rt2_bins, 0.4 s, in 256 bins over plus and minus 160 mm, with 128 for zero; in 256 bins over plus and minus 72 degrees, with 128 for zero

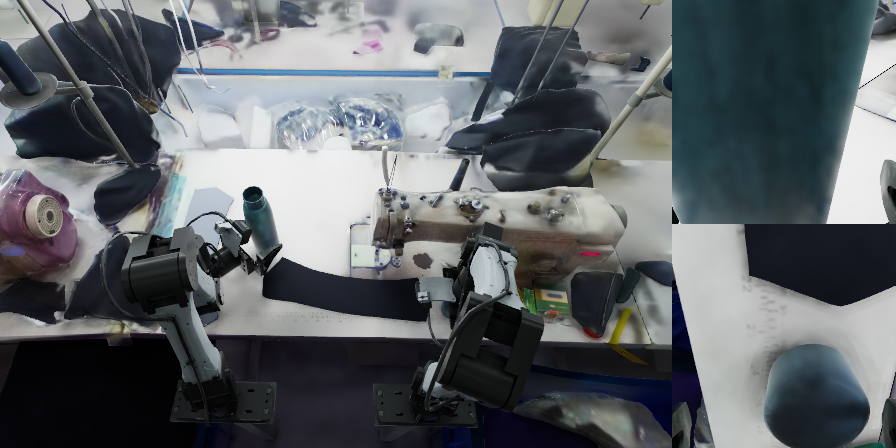R 195 -288 44, -4 1 -100, 100 -1 -4, 93. L 363 156 70, 70 -70 -14, -71 -71 3, 98. Camera -129 -22 915, 53 0 -85, 2 -100 0

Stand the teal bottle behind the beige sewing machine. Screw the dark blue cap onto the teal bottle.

0 127 127 121 127 125 129 0 131 128 128 128 128 129 0
